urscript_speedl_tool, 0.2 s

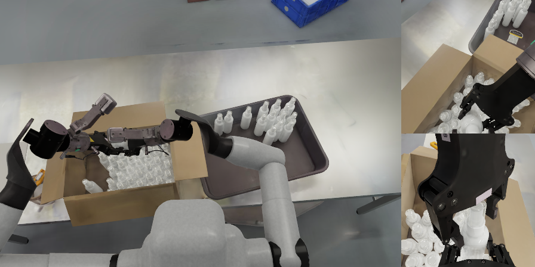R -270 932 413, -76 64 11, -9 -28 96, 38. L -292 887 398, 36 87 35, 70 -1 -71, 51. Camera 1206, -1 90 44, 100 1 0

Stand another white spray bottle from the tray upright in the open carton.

speedl(in_tool([-0.001, -0.001, 0.001, 0.00, 0.00, 0.00]), a=5) # right
rq_move(255) # right
speedl(in_tool([0.000, 0.000, 0.000, 0.00, 0.00, 0.00]), a=5) # left
rq_move(70) # left
